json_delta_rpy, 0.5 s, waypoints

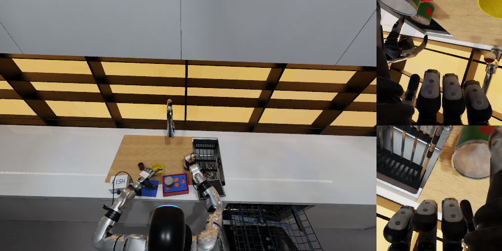R 461 -65 76, 17 3 -99, -95 -26 -17, 65, tips -12 -56 143, -13 -138 145, 3 -82 91, 19 -84 92, 32 -91 85. L 324 114 139, 18 -72 -67, 85 -23 47, 79, tips -12 53 139, -14 153 139, 6 89 85, 19 95 84, 32 100 78. Camera -66 -42 963, 71 -1 -71, 1 -100 3

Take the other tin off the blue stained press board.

{"right": {"position": {"x": -0.3, "y": -0.2, "z": 0.5}, "rotation": {"roll": 0.4, "pitch": 0.3, "yaw": -0.2}, "grip": 0.85}, "left": {"position": {"x": 3.9, "y": -40.0, "z": -9.3}, "rotation": {"roll": 34.8, "pitch": 0.9, "yaw": -13.1}, "grip": 0.94}}
